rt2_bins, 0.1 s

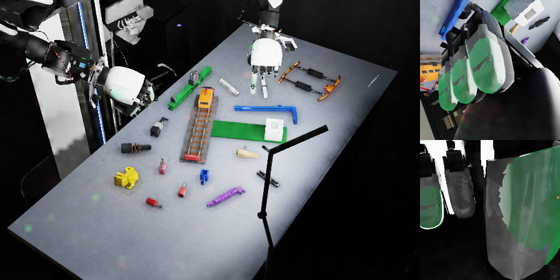R 266 -132 192, -9 74 -67, -99 -14 -2, 41, tips 34 104 73, 35 39 80, 22 75 8, 38 73 -4, 53 71 -16. L 397 282 73, -51 -13 -85, 55 -81 -21, 95, tips 20 -133 80, 21 -12 85, 19 -74 16, 36 -73 4, 52 -73 -7. Camera 999 -866 1044, -40 59 -70, 83 56 0

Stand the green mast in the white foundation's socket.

0 127 137 127 133 130 133 154 128 128 128 128 128 128 128 128 128 128 128 128 128 128 128 128 128 128 128 128 128 0 128 128 128 128 128 128 128 128 128 128 128 128 128 128 128
